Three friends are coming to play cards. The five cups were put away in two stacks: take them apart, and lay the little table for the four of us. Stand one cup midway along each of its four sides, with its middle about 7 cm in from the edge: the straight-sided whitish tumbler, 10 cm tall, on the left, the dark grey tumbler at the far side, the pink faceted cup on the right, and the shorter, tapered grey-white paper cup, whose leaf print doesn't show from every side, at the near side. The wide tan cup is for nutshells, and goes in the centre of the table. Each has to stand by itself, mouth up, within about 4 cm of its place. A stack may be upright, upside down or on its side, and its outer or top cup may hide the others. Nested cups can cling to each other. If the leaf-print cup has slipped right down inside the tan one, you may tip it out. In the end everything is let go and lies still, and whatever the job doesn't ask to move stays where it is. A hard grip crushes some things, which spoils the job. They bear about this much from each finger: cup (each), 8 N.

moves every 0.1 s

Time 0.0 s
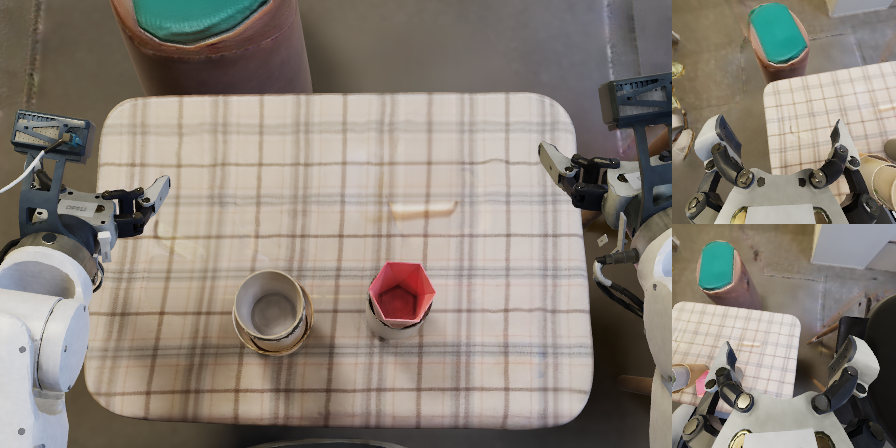C575 R567688324489557582599499514126e577687201 L443713324510558581599501486126e434677195

R494504494499498500464
R487509488498497499464
R476516478496494499476
R468521471494492499494
R462526465493491498500
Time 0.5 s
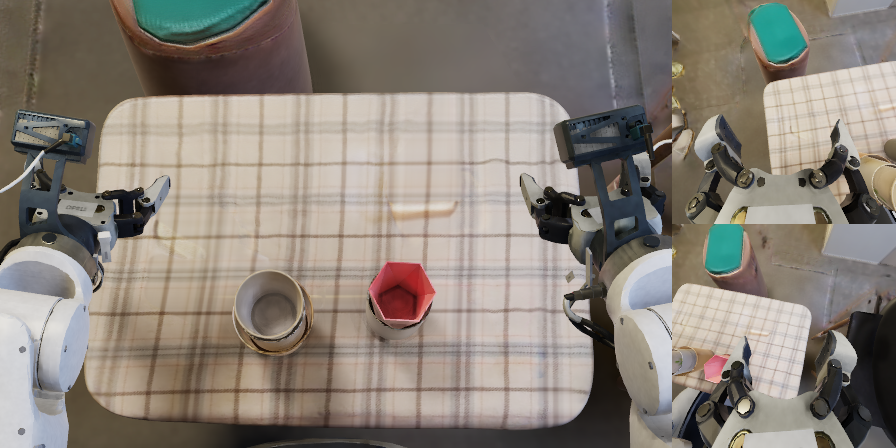C575 R557695315484562577597498522091e576686195 L443713324510558581599501486126e434677195

R458528461493490498500
R456529459492490499500
R456528460492490498500
R457527460492490498500
R458527460492490499500
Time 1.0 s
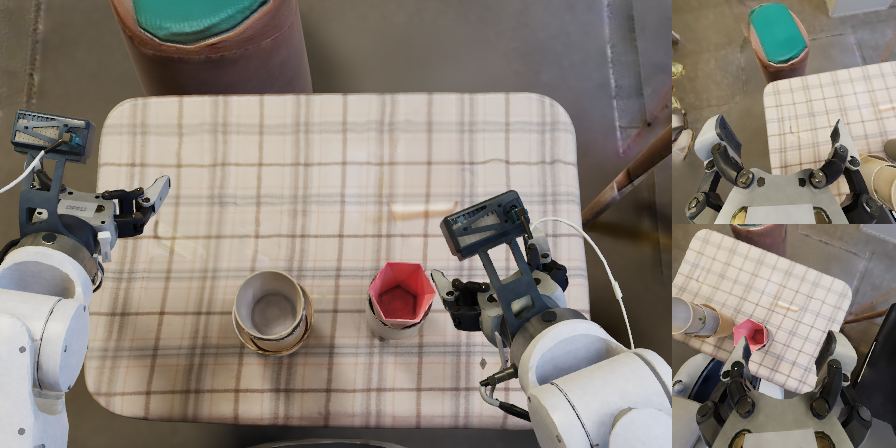C575 R536709297474572565592498539091e575684184 L443713324510558581599501486126e434677195

R464524466493491499500
R469521471494493499500
R477515479496495499500
R483511484497496500500
R491506492
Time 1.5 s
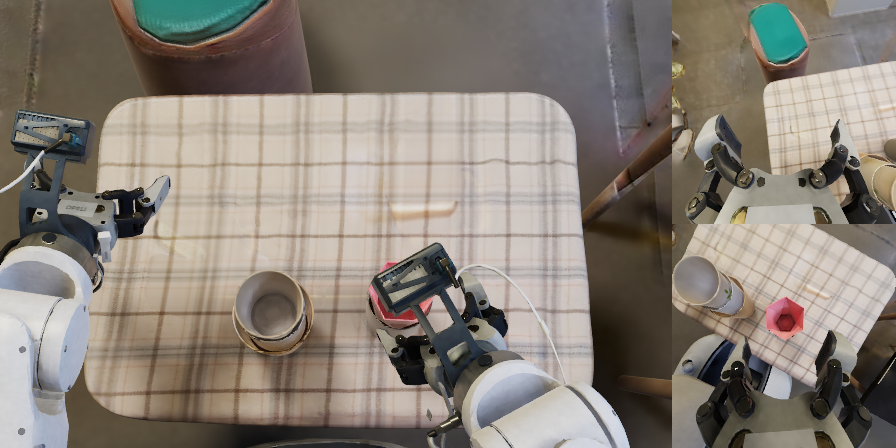C575 R524716286469577557588500548091e574683180 L443713324510558581599501486126e434677195

R497502496
hold
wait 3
R497509507500500500495
R494518515500500500495
R491523519500500500495
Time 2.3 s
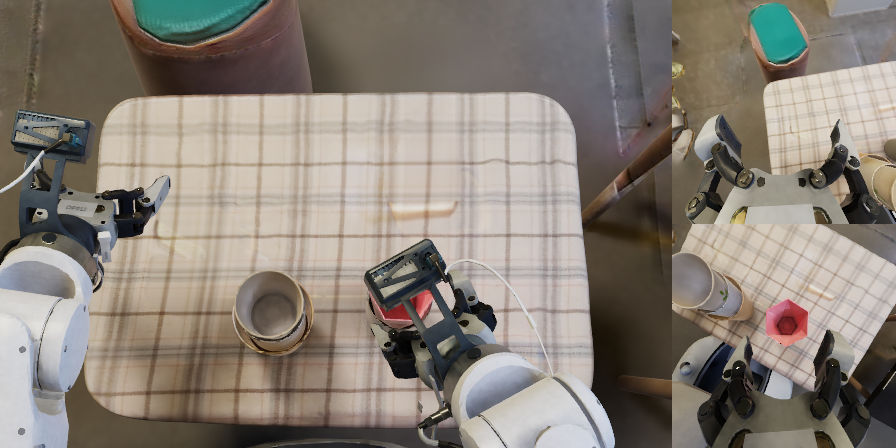C575 R522722289469577556588500548086e573683182 L443713324510558581599501486126e434677195

R490524520500499500495
R492520515500499500495
R494514512500500500495
R496507506500500500495
R498502503500500500495
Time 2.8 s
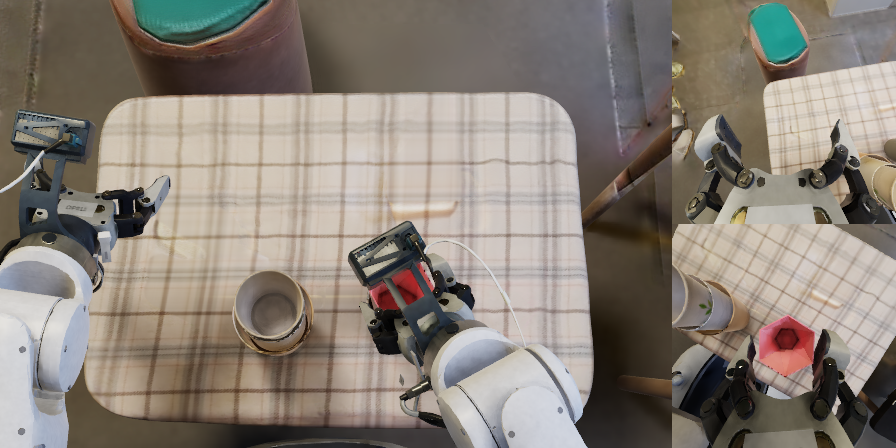C575 R519729294469577556587500548078e571686187 L443713324510558581599501486126e434677195

R499500501500500500495
R500499501500500500495
R500499501500500500495
R500500501500500500495
R500500501500500500495
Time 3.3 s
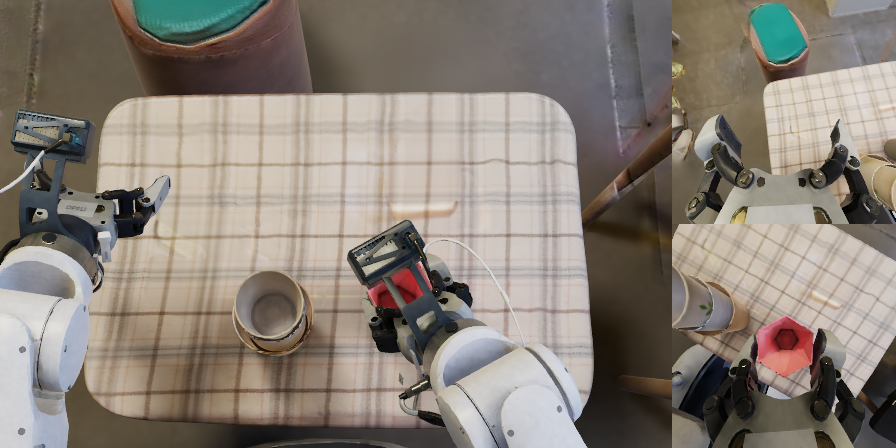C575 R519729295469577556587500549070e571686188 L443713324510558581599501486126e434677195

R500500500500500500495
R500500500500500500495
R500500500500500500495
R500500500500500500495
R500500500500500500508
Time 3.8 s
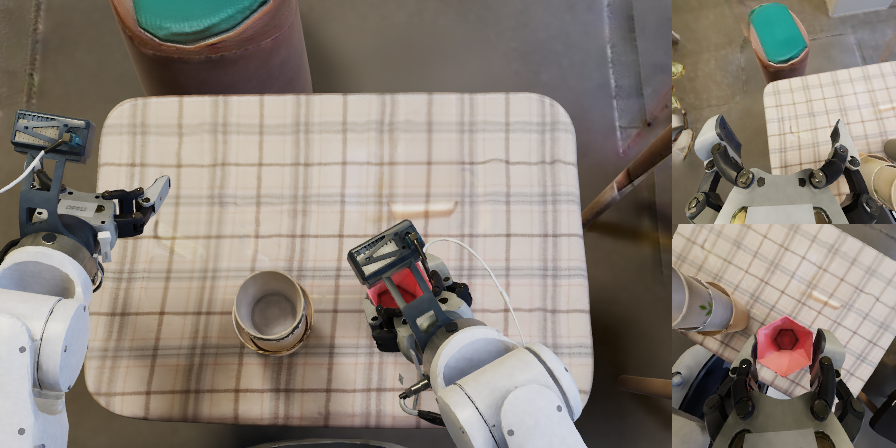C575 R519729295469577556587500549069e571686188 L443713324510558581599501486126e434677195

hold
hold
R500495500
R500491500
R499485501
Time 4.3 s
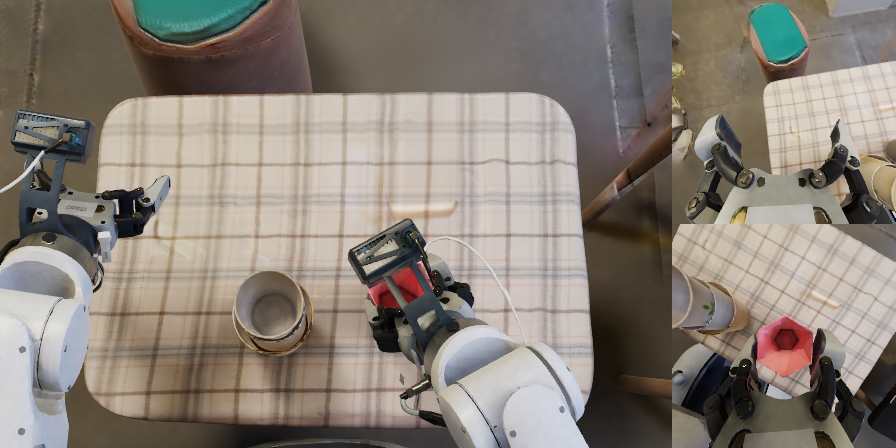C575 R519727294469577555587500548069e570686188 L443713324510558581599501486126e434677195

R499481501
R499481501
R499483501
R499490501
R499496501
